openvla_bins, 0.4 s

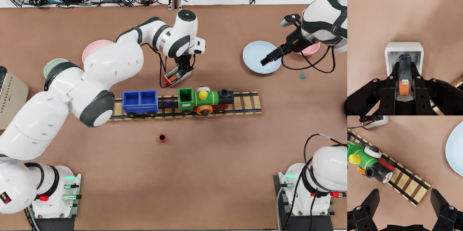R 381 -220 931, -44 34 83, 76 -35 55, 83. L 42 -227 1160, -2 40 92, 62 73 -30, 20. Camera 1035, -1 -36 -93

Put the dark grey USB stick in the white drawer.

128 128 128 128 128 128 242 128 128 129 128 128 128 0
